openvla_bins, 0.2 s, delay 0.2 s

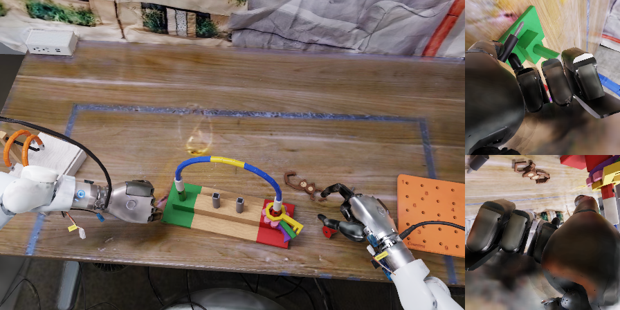R 216 123 1081, -76 -4 65, -21 96 -18, 38, tips -3 -137 245, -3 -188 245, 9 -146 145, 33 -145 138, 48 -147 128. L -205 138 1128, 14 6 99, 99 -8 -14, 11, tips -33 158 228, -33 178 228, -13 155 133, 7 158 128, 24 168 121. Camera 1105, 0 -52 -86

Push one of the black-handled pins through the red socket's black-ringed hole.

131 126 130 131 137 112 101 128 128 128 128 128 128 128 128 128 128 128 128 128 128 128 144 134 120 126 139 126 0 128 128 128 128 128 128 128 128 128 128 128 128 128 128 128
